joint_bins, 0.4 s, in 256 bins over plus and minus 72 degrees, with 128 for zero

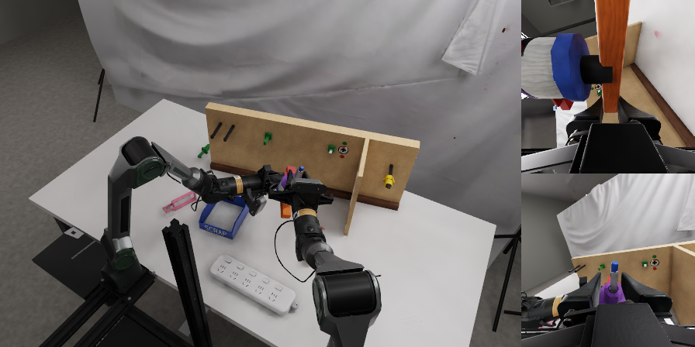R joints 22 91 -42 5 -45 8, 363 -21 280, 81 59 2, 58 -79 -21, 34. L joints -22 109 -46 20 -50 95, 423 53 172, 77 -62 -15, 6 31 -95, 22. Camera -314 -331 1018, 60 38 -70, 53 -85 0

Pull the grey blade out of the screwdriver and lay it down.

129 128 128 129 128 127 85 128 128 128 128 128 128 0
